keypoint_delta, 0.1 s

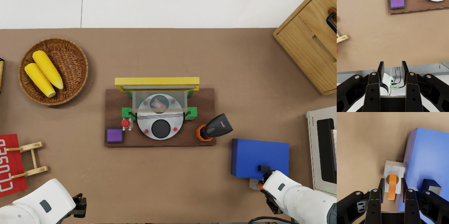R 331 797 -163, -3 100 0, -7 0 100, 30. L -250 567 -145, 0 100 0, 100 0 -9, 35. Camera 870, -1 99 13, 100 1 0

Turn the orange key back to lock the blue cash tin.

R502491499500500497501499506 L500500500504500500495500500
